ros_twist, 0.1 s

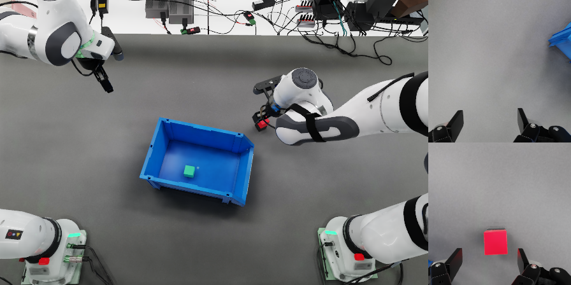R 447 -242 113, 19 8 -98, 39 -92 0, 73. L 507 353 254, 0 0 -100, -86 -50 0, 74. Camera -58 -3 1037, 39 -3 -92, -1 -100 3

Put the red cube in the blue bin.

right_twist: {linear: {x: -0.004, y: 0.000, z: 0.006}, angular: {x: 0.00, y: 0.00, z: 0.00}}
right_gripper: {position: 0.073}
left_twist: {linear: {x: 0.000, y: 0.000, z: 0.000}, angular: {x: 0.00, y: 0.00, z: 0.00}}
left_gripper: {position: 0.074}
